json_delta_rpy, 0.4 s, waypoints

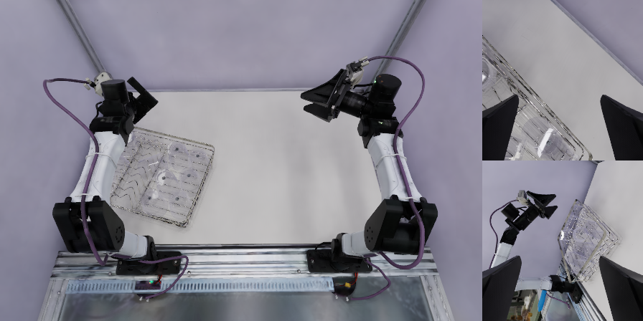R 363 -181 370, 55 83 -7, 31 -29 -91, 90. L 432 329 273, 85 19 -50, 44 -78 44, 90. Camera -177 5 960, 51 0 -86, -1 -100 -1

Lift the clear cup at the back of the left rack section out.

{"left": {"position": {"x": -5.5, "y": 91.2, "z": -85.5}, "rotation": {"roll": 28.4, "pitch": 11.1, "yaw": 24.7}}}
